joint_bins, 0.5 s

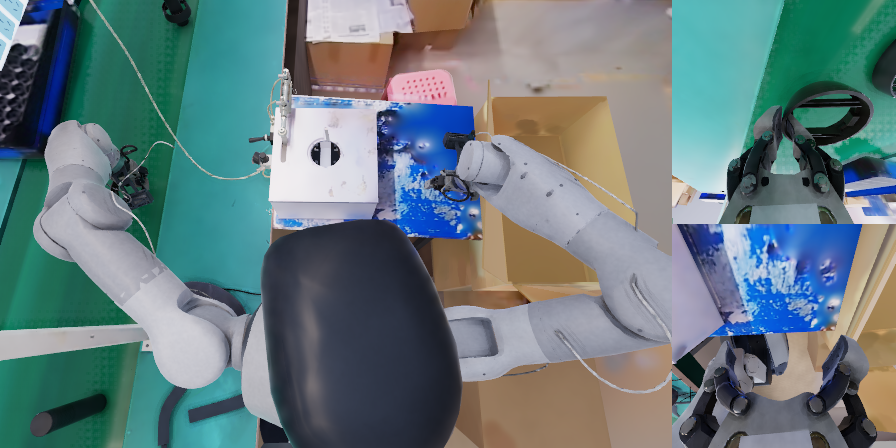R joints 74 -51 -76 -116 58 34 50, 380 -295 173, 20 -2 -98, -10 -99 0, 120. L joints 157 46 -88 -49 108 11 60, 430 603 64, 1 0 -100, -42 91 -1, 4. Camera 48 3 960, 28 0 -96, 1 -100 0

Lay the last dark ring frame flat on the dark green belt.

130 125 125 117 123 138 115 254 145 128 123 138 124 131 125 0
